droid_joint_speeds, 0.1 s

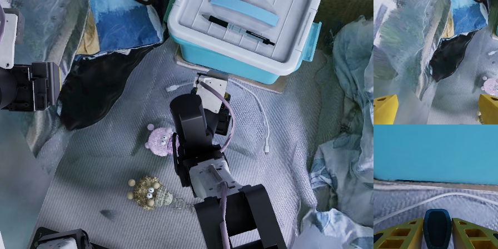R joints 34 110 44 26 28 17, 403 14 28, 82 1 -57, 4 -100 5, 24. L joints 28 77 99 -84 7 12, 255 285 318, 47 13 -87, 25 -97 0, 74. Camera 114 -18 954, 22 7 -97, 30 -96 0

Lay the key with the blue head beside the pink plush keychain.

[-0.33, -0.56, 0.17, -1.36, -1.07, -1.28, 0.85, 0.00, 0.00, 0.00, 0.00, 0.00, 0.00, 0.21]
